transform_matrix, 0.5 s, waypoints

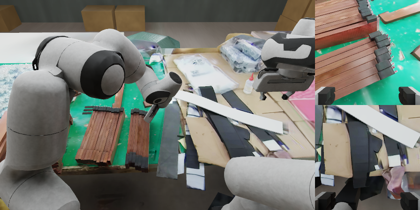R 320 -470 366, -3 1 -100, 1 -100 -2, 78. L 499 8 130, 20 37 -91, 90 -42 2, 78. Camera -218 24 800, 76 -5 -65, -6 -100 1
right matrix: 1.000 0.014 -0.027 0.320 0.014 -1.000 0.015 -0.470 -0.027 -0.015 -1.000 0.366; gripper: 0.078
left matrix: 0.375 0.905 0.200 0.499 0.825 -0.425 0.374 0.008 0.423 0.025 -0.906 0.130; gripper: 0.078

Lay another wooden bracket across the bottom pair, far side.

left matrix: 0.007 0.990 0.141 0.318 0.541 -0.122 0.832 -0.036 0.841 0.071 -0.537 0.113
